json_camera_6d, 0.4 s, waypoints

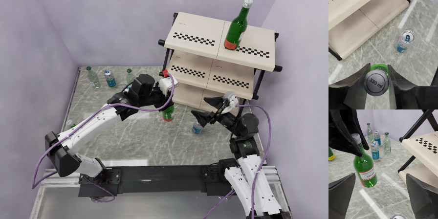R 153 -18 754, -74 -63 22, 65 -62 43, 85. L 27 -41 788, 78 -16 61, 49 76 -43, 30. Camera 949, 2 -51 -86
{"right": {"position": [0.153, -0.018, 0.754], "rotation": [0.132, -0.466, -0.875, 0.655, -0.621, 0.430], "gripper": 0.085}, "left": {"position": [0.027, -0.041, 0.788], "rotation": [0.398, -0.627, -0.669, 0.487, 0.763, -0.426], "gripper": 0.030}}

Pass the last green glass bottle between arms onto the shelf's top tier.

{"right": {"position": [0.103, 0.049, 0.795], "rotation": [0.168, -0.426, -0.889, 0.537, -0.717, 0.445], "gripper": 0.085}, "left": {"position": [0.060, -0.047, 0.713], "rotation": [0.395, -0.536, -0.746, 0.311, 0.842, -0.440], "gripper": 0.000}}
